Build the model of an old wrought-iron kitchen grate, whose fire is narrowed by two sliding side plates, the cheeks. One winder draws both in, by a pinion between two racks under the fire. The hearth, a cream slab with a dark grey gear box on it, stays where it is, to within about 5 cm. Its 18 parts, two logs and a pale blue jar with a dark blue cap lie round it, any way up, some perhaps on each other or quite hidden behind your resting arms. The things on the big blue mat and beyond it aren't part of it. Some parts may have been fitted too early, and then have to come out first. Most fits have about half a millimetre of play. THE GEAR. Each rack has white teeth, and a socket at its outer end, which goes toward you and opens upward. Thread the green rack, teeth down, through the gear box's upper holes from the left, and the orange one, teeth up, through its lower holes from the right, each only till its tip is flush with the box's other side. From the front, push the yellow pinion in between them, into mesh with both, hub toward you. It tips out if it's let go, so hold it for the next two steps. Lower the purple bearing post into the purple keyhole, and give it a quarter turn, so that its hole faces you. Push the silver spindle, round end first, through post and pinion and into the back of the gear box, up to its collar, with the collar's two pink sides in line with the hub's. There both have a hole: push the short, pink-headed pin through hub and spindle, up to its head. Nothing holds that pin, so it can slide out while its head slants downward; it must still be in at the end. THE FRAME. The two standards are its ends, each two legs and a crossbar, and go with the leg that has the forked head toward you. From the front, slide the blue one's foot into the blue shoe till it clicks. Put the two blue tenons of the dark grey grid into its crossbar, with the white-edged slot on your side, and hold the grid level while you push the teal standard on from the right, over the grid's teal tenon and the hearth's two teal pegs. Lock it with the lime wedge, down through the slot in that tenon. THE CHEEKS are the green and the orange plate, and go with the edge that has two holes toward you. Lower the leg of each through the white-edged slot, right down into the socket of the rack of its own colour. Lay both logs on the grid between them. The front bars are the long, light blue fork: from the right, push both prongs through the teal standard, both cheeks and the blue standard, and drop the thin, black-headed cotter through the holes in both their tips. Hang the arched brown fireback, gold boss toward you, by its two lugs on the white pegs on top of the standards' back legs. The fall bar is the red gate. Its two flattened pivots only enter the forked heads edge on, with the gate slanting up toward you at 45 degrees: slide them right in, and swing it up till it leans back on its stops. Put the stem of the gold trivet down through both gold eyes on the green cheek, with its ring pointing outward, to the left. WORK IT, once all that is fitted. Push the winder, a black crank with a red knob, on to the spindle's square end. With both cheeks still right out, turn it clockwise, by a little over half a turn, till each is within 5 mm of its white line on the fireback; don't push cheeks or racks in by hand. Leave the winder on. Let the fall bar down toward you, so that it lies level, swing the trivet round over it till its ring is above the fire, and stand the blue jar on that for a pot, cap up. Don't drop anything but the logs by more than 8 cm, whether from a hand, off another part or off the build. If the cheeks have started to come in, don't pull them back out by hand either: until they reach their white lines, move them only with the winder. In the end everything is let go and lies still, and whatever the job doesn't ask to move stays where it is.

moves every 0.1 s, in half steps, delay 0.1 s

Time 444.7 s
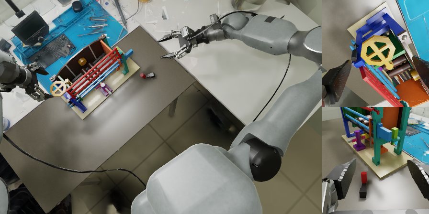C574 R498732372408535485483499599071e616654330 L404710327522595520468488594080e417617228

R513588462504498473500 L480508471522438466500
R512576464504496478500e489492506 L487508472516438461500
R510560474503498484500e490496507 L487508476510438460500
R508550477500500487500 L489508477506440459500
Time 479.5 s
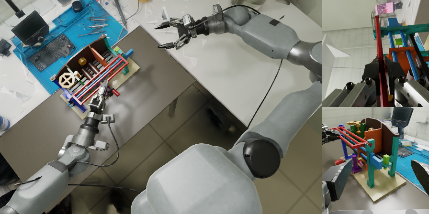C574 R495715377403517485484500599080e624673327 L450723337525500597497600501009e390664207

L500500500500500500519
L502500501500500500505
hold
hold
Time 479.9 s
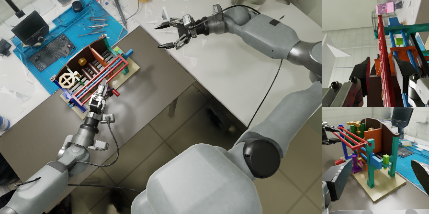C574 R495715377403517485484500599080e624673327 L450723337525500597497600501030e390664206

hold
L498500490
L495498482501500498500
L492500474
L493500472
L492500474
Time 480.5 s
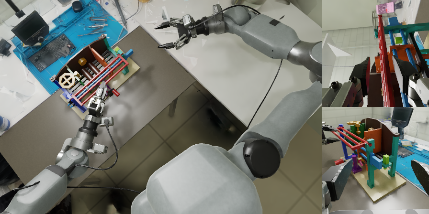C574 R495715377403517485484500599080e624673327 L449723334525499597498600501030e390664202

L495500487
L498500490
L500498487
L497500483
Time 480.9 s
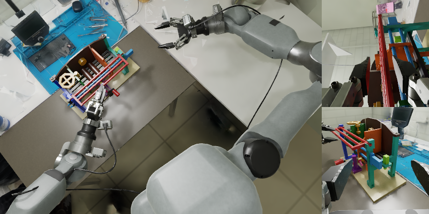C574 R495715377403517485484500599080e624673327 L448723331525499597498600501030e391664199

L497500483
L497500483
L497500488
L499500493
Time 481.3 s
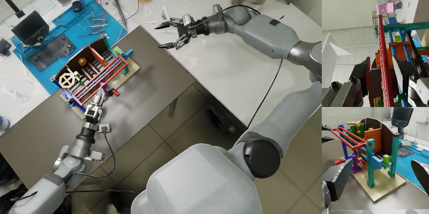C574 R495715377403517485484500599080e624673327 L447722328525499597498600502030e391664195

Le500508491
hold
hold
hold
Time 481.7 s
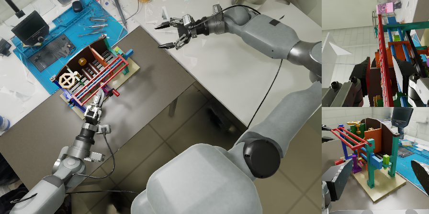C574 R495715377403518485484500599080e624673327 L447723327525499597498600501030e391665193

hold
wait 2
L488484501488498492469
L475470502478498485469
L460436501472498480481
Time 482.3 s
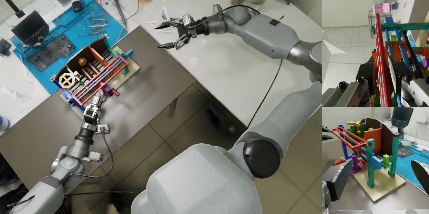C574 R495715377403517485484500599080e624673327 L445722327525505597503600494009e392664189

L450426499463496476500
L443418504456492471500
L438426511450490466500e514490469
L434450518447488467500e500474513
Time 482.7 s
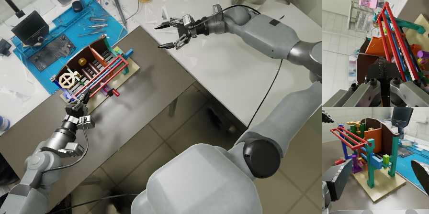C574 R495715377403517485484500599080e624673327 L436713326526533591526588460000e397660175

L429474524447484467500
L433494526445484468500
L430502527444482469500
L429504529448484474500
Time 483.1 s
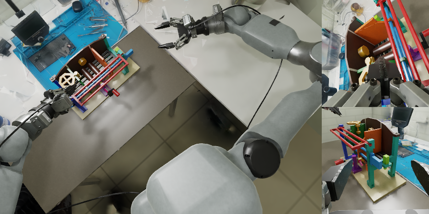C574 R495715377403517485484500599080e624673327 L425710329531561573551554433000e396651185

L432504528451488477500e498466605
L435506527457490482500e499482601
L442502530466490482500
L452502522473492487500
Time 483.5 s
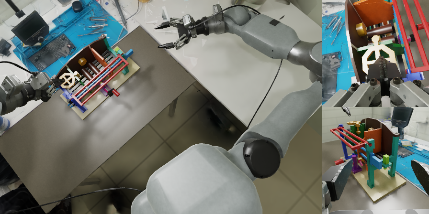C574 R495715377403517485484500599080e624673327 L414712333538577551562519424000e396642205

L458502518480494491500
L469502514484496492500
L471506511485496495500
L483504508491496496500
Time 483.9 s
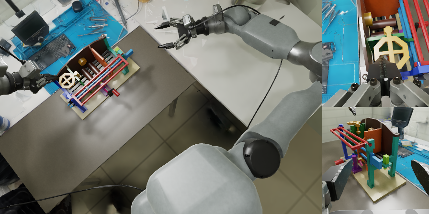C574 R495715377403517485484500599080e624673327 L408712336543581540565503424000e398641218

L491502505
L496502500
hold
hold
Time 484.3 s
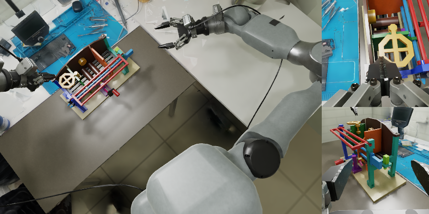C574 R495715377403517485484500599080e624673327 L407712337543581539566500425000e398641221

hold
L498506499
L496512500500502500500
L497510501
L497512501
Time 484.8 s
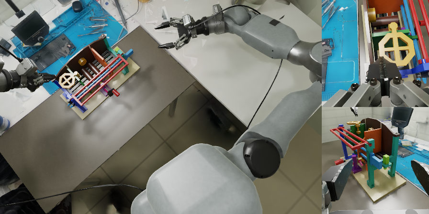C574 R495715377403518485484500599080e624673327 L406713337544581538566500425000e398642221

L497512501502504501500
L496512500
L497512501
L499512502
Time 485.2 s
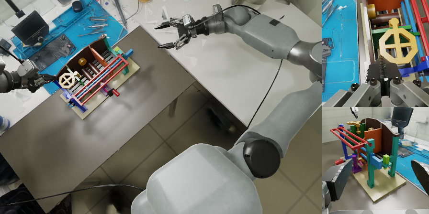C574 R495715377403518485484500599080e624673327 L406716337544581538565500424000e398643222

L499508502
L500510500
L500514500
L501510498
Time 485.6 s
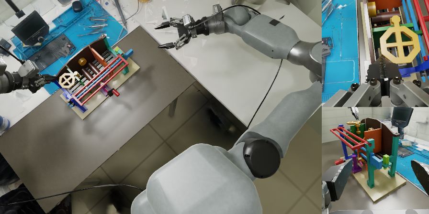C574 R495715377403518485484500599080e624673327 L406718337544581538565500424000e398643222

L498510499
L498512499
L498510499
L498504499
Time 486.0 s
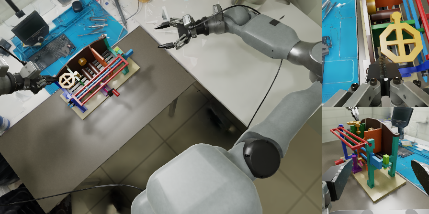C574 R495715377403518485484500599080e624673327 L406720337544581538565500424000e397644222

hold
hold
L510500489500494500500
L521498479500490500500
L528496473500492500500
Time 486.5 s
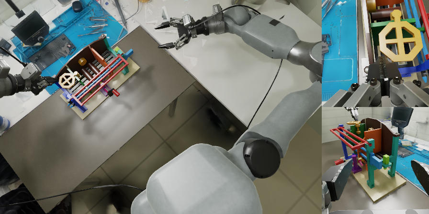C574 R495715377403518485484500599080e624673327 L406720336543581539567500426000e397644220

L526498477500494500500
L525498479501492498500
L526498481501492498500
L527498484500492500500
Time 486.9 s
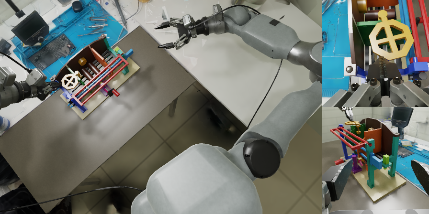C574 R495715377403518485484500599080e624673327 L411720332540581542572500430000e396643212

L528498487502492501500
L530496488502494501500
L531496490500494500500
L533494496501492498500
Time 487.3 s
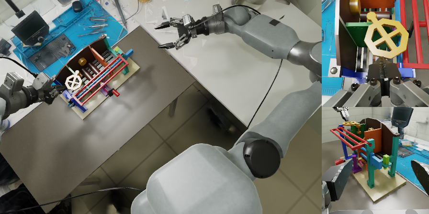C574 R495715377403518485484500599080e624673327 L416720329537581545576501435000e396643206

L532494497503492499500
L531496499502494501500
L532496502500494500500e512476499
L531494505500492500500e514468502
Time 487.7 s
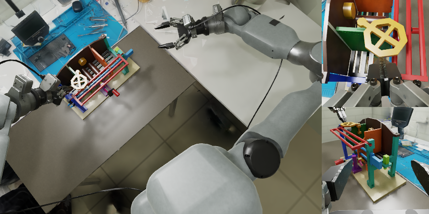C574 R495715377403518485484500599080e624673327 L421720329535581547580500440000e396643203

L524496505501492503500
L526498506500494500500
L532500506500494500500
L531498510500492500500e516466512
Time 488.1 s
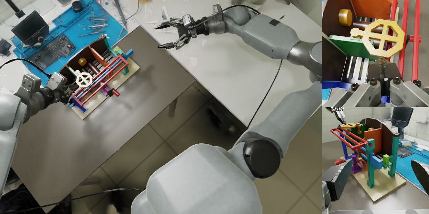C574 R495715377403517485484500599080e624673327 L426720330532581550584501446000e398639203

L533498509500494500500e521458516
L521498512500494504500
L522498515499492502500
L524498520500492500500
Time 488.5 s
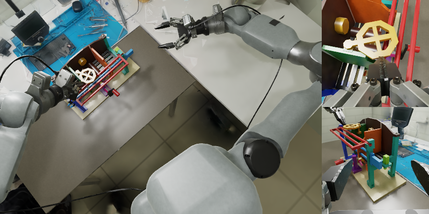C574 R495715377403517485484500599080e624673327 L431719333528581552587501451000e401633206

L523498522500494500500e524462529
L520500523500494500500e530454534
L510500522500492504500
L505502513
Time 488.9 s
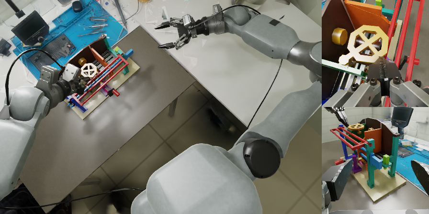C574 R495715377403517485484500599080e624673327 L435719338525581553590501456000e405628212

L507500512500496500500
L507498519e526470525
L505498518500496500500e531462528
L496498514499494502500
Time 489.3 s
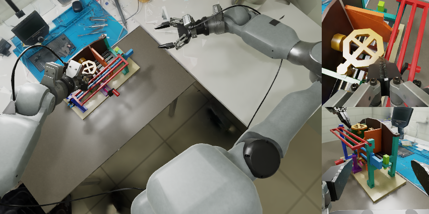C574 R495715377403517485484500599080e624673327 L437719341524581554591500459000e407624216

L495500515
L499498517500496500500
L499498517500494500500e521480521
L501498512e526476516
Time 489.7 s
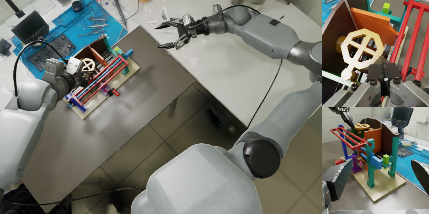C574 R495715377403517485484500599080e624673327 L437719344522581554593500463000e410622219

L496498503
L496498500
hold
hold
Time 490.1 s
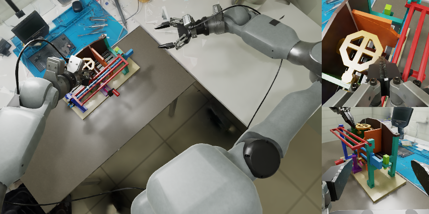C574 R495715377403517485484500599080e624673327 L437719345521581555593500463000e413619220

L506482496
L512466493500504500500
L515460492
L511460494e526472488
L508474497e521476492
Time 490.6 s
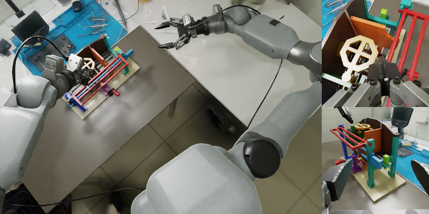C574 R495715377403517485484500599080e624673327 L439713344522581554593500462000e414617218

L501492498
L500504496
L502502496
hold
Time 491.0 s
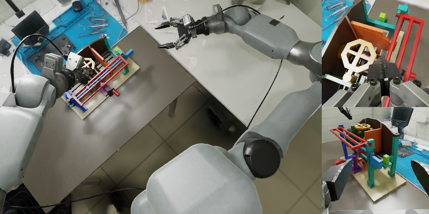C574 R495715377403517485484500599080e624673327 L439711343522581554592500462000e417614217

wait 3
L482502487496492503540
L461504475494486504540
L436502457491484505540
L420502445489482504540e517480464
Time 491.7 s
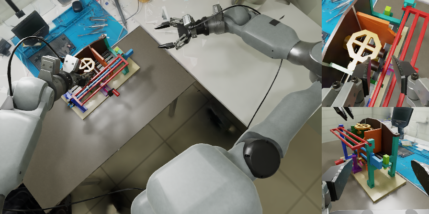C574 R495715377403518485484500599080e624673327 L434712340517583553595501468034e417613214

L400498440496484503540e511486448
L385496435500486504540
L374498435504490500525
L377496438510494498512
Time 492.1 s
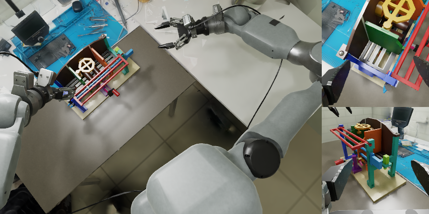C574 R495715377403518485484500599080e624673327 L414712327511585552597502476087e417613203

L371496440513496495500
L375496442515500496500e473542439
L368498443515500496500e472550447
L366502442515500496500
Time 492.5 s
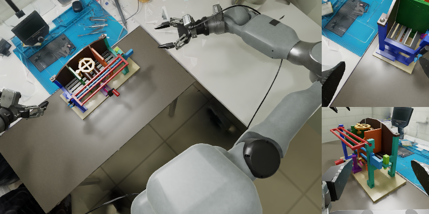C574 R495715377403518485484500599080e624673327 L389711315514579560597502475094e411622189

L364510446515498496500
L366522446514498498500
L369542450512496499500e462570491
L373558452508492497500e461572504
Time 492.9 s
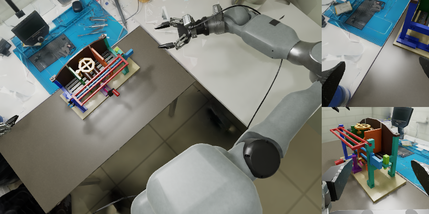C574 R495715377403518485484500599080e624673327 L364714304517572568597502474094e404633184

L389574464505492498500
L399588471502492501500
L420596478496492498500
L431598481494492499500
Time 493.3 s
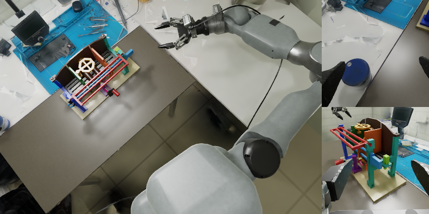C574 R495715377403518485484500599080e624673327 L343729297515569571598501478094e397646188

L446582488496494500500e478550538
L454572490496494500500e481552531
L462554491
L472542494
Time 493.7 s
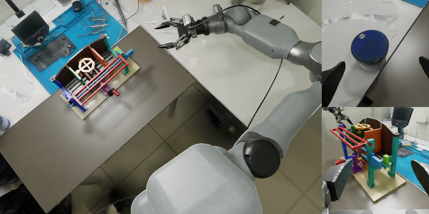C574 R495715377403518485484500599080e624673327 L333745294512571569598500482094e393655196

L477532498500498500500
L481528498
L489514499
L495504502
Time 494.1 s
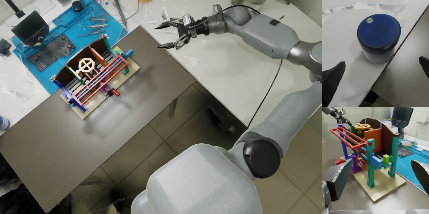C574 R495715377403518485484500599080e624673327 L329752293512571569599500483094e391660200

L498496504
L500498504
hold
L503510517502504501500
L505522531502510501500
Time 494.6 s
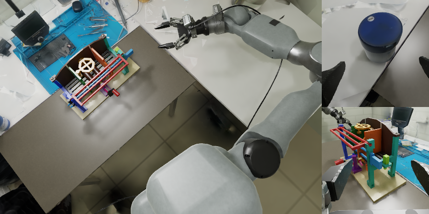C574 R495715377403518485484500599080e624673327 L329752294512571570599500483094e391661201

L508534535500512500500
L504536533499510502500
L503534528499506502500
L503530528
